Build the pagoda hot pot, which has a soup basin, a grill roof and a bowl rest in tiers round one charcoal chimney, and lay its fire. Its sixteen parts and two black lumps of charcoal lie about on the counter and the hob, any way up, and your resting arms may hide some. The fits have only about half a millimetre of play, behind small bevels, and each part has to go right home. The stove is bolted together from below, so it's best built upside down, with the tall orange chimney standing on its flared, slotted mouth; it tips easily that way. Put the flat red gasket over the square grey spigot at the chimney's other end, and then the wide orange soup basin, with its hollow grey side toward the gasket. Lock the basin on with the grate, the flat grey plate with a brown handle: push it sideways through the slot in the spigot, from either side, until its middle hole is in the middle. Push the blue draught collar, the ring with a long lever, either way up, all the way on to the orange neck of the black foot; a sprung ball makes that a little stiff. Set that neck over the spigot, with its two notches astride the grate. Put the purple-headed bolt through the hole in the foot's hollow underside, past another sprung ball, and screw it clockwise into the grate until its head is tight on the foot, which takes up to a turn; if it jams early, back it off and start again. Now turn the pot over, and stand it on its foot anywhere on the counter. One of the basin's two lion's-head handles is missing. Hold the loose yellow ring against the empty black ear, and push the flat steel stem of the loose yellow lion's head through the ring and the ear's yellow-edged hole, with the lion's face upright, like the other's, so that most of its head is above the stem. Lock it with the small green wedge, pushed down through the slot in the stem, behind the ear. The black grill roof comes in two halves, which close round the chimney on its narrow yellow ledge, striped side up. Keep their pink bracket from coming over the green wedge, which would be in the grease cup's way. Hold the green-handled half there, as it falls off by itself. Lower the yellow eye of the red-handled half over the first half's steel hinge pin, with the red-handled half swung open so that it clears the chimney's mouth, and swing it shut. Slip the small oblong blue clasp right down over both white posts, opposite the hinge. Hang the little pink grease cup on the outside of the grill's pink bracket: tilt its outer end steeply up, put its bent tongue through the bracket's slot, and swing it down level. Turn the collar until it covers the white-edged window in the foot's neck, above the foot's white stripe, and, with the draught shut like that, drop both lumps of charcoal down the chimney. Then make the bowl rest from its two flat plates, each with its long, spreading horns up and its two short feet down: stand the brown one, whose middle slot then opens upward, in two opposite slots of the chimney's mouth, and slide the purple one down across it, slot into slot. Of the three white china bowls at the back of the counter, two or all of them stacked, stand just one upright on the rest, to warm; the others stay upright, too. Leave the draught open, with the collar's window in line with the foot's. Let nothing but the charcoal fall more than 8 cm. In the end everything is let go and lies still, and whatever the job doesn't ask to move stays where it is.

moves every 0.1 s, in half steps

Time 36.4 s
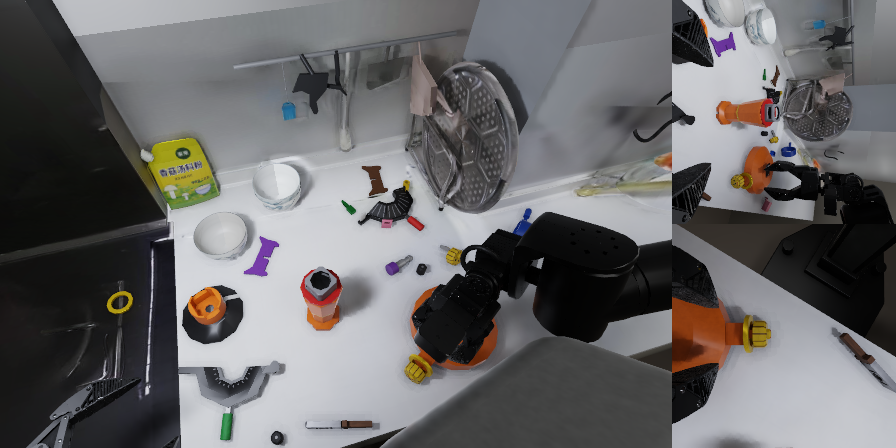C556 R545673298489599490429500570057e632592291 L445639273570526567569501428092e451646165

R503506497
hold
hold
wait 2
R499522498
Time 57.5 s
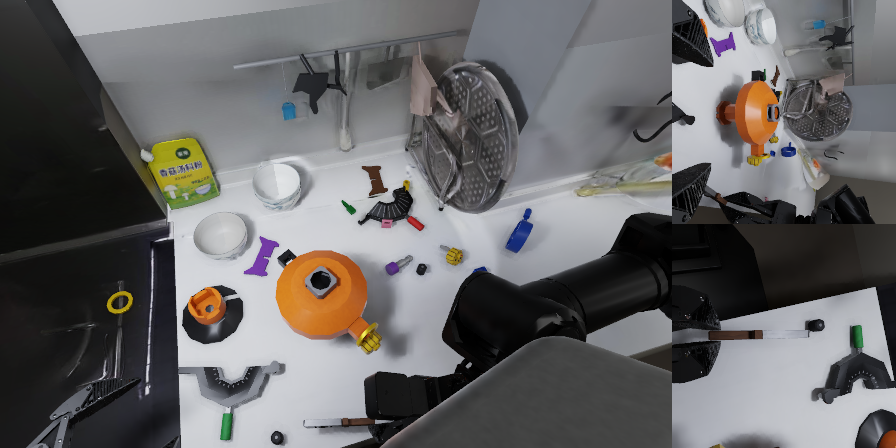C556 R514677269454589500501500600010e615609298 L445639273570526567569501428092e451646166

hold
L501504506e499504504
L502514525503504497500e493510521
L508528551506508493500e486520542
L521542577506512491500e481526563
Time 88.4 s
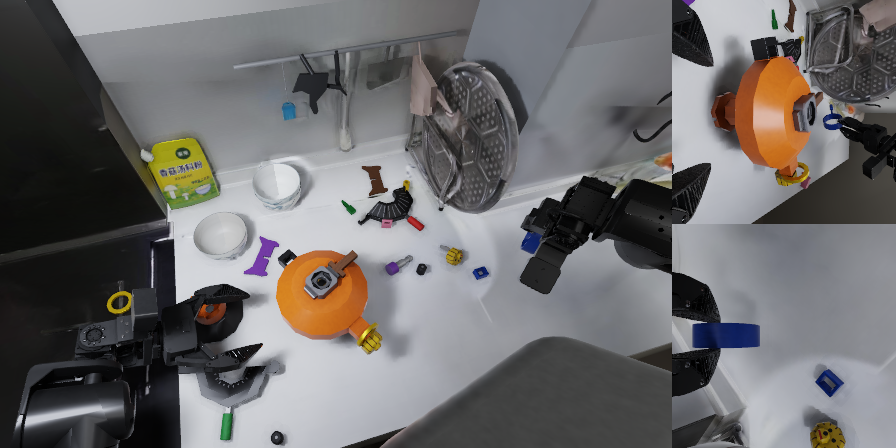C556 R608666353529587541418500557026e650594268 L469669311587537531534499406093e430648206

L500472502501502502500
L503468503e481486504
L503466505e478484505
L503470503499502504500
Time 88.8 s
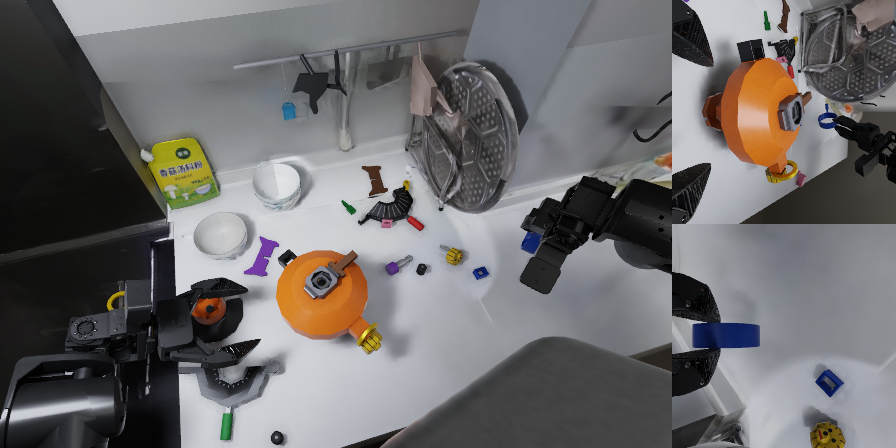C556 R608666353529587541418500557026e650594268 L469663311587538530533499406093e427645206

L505470503
L505470503501502504500
L507472504
L509470504
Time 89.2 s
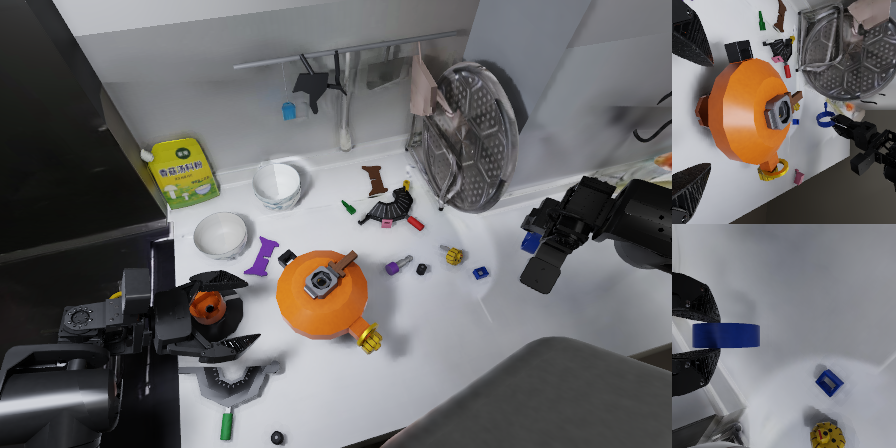C556 R608666353529587541418500557026e650594268 L470657311587540529532499405093e425644208

L509470504500502502500
L509470506
L511468505
L511470505501502502500
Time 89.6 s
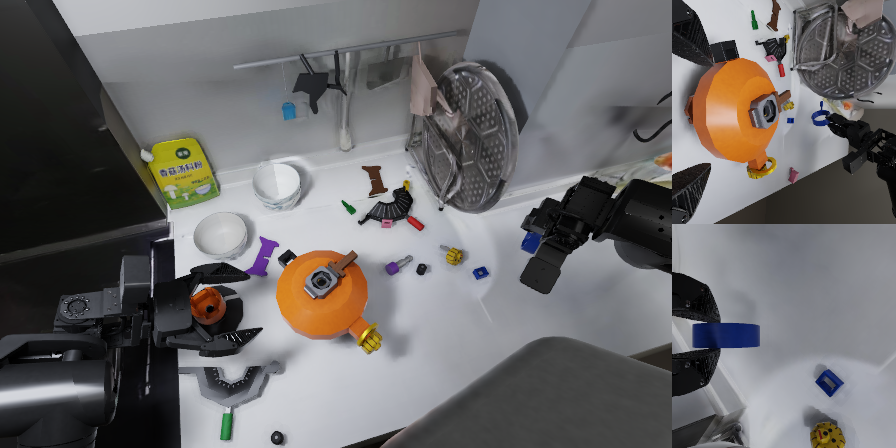C556 R608666353529587541418500557026e650594268 L472652312587541529532499405093e423643210

L509470504
L511470505501502502500
L513472505
L513472507500502502500
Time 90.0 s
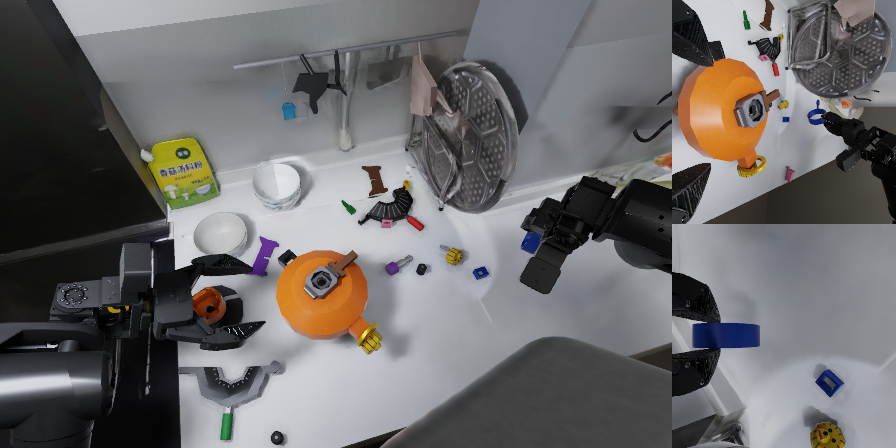C556 R608666353529587541418500557026e650594268 L474646313586542528531499405093e422641213

L513472507e487484520
L513470505501502502500
L511472505
L513472507501502502500
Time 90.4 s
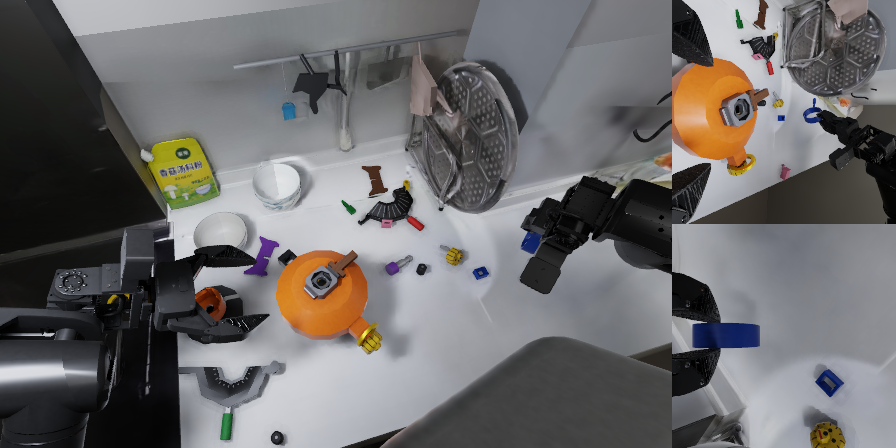C556 R608666353529587541418500557026e650594268 L476641313586543527530499405093e420639216

L515474508
L517474506500502502500
L519474507499502504500
L519472508
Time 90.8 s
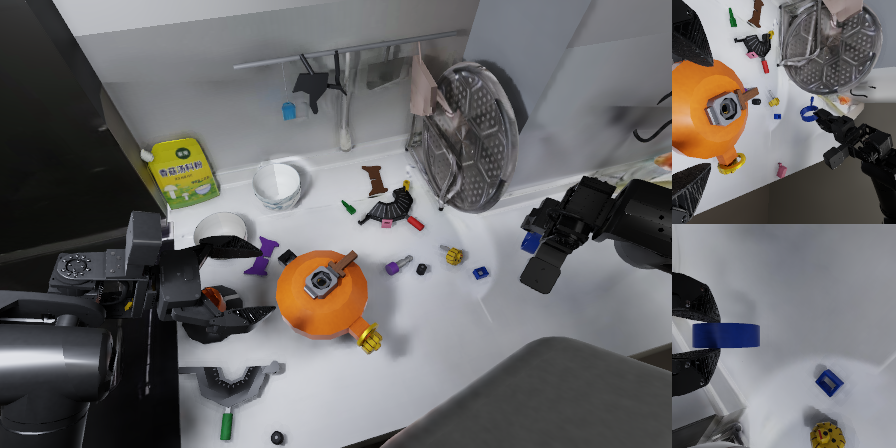C556 R608666353529587541418500557026e650594268 L479636314586545525529499404093e419637221

L517472508501504502500
L517474508
L519476507501502502500
L519484505
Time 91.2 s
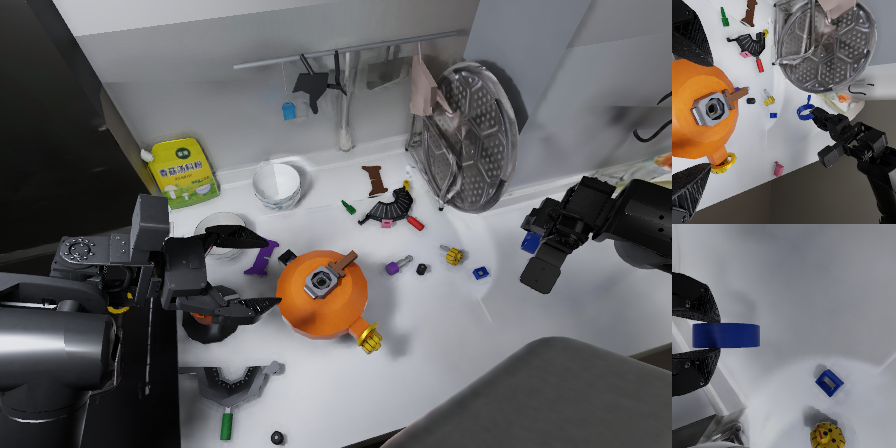C556 R608666353529587541418500557026e650594268 L482631315585546524528500404093e419635225

L521492507501502502500
L519498507
L517496506
L515496506500502502500
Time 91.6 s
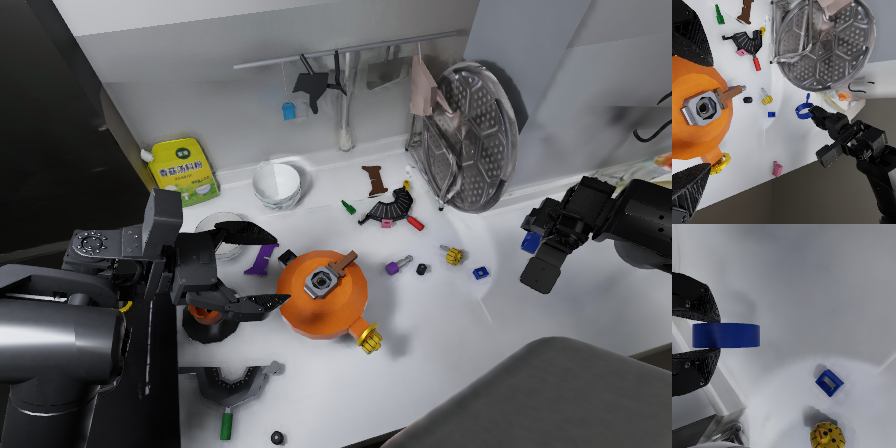C556 R608666353529587541418500557026e650594268 L485631316585547523527500404093e420635228

L515498506
L513498505
L511498505
L509498504
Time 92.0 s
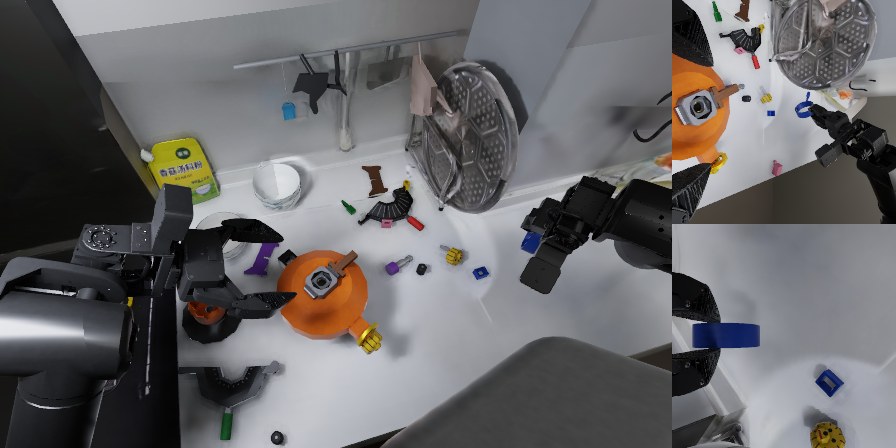C556 R608666353529587541418500557026e650594268 L487631317585548523526499403093e420634230

L509498504501502502500
L509498504
L509498504
L509498504
